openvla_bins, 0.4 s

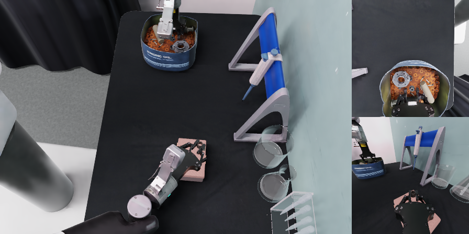R 67 86 888, 62 -60 51, 78 55 -31, 15. L -10 -290 1065, 1 48 88, -99 -10 7, 33. Camera 888, 0 -48 -88

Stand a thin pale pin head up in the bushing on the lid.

128 128 128 128 128 128 0 128 131 133 128 128 128 116
